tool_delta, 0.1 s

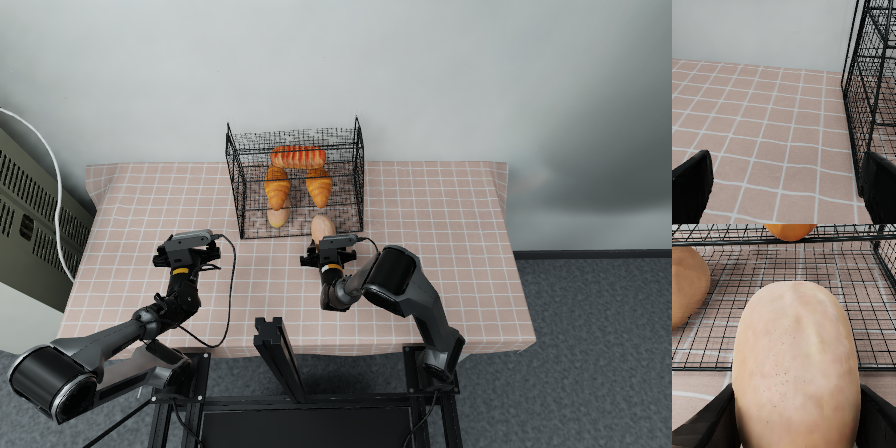R -11 959 497, -13 46 88, 99 1 14, 55. L -329 844 448, -15 36 92, 99 1 16, 80. Camera 1003, 2 87 50, 100 -2 0

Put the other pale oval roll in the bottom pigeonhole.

R513496540497495500460 L500500500500500500501
